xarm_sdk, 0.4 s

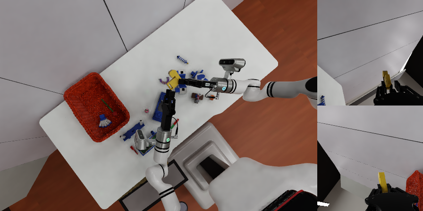R 443 -65 278, 60 74 30, 45 -1 -89, 17. L 431 -10 271, 66 -68 33, -45 0 90, 29. Camera 381 80 825, 8 -6 -100, -61 -79 0
right.set_servo_cartesian([443.5, -65.2, 278.4, -71.3, -19.8, -45.7])
right.set_gripper_position(239)
left.set_servo_cartesian([430.9, -9.9, 271.3, 70.0, -17.6, 50.7])
left.set_gripper_position(391)

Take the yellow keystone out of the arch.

right.set_servo_cartesian([443.4, -65.1, 278.7, -71.2, -19.5, -45.8])
right.set_gripper_position(0)
left.set_servo_cartesian([439.9, -20.2, 277.1, 69.7, -17.3, 51.7])
left.set_gripper_position(383)
